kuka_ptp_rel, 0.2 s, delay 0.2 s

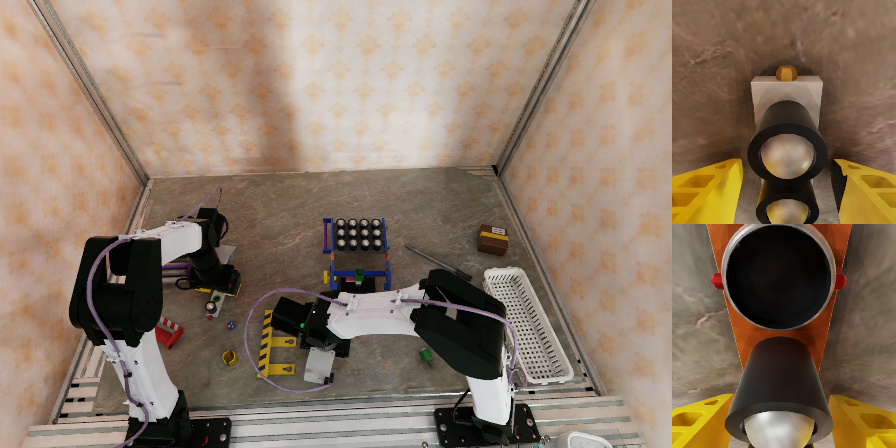R joints 65 114 71 -42 15 -103, 188 9 13, 26 -4 -97, 21 98 1, 53. L joints -1 111 67 -47 0 6, 331 277 13, 1 0 -100, -19 -98 0, 53. Camera -119 16 833, 62 -4 -78, -5 -100 2

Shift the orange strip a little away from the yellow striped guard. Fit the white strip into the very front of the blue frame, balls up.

R: PTP_REL {A1 -0.12, A2 0.10, A3 0.59, A4 -0.86, A5 0.20, A6 -0.12}
R: GRIP(10.4)
L: PTP_REL {A1 0.05, A2 0.08, A3 0.55, A4 -0.97, A5 0.18, A6 -0.08}
L: GRIP(11.0)
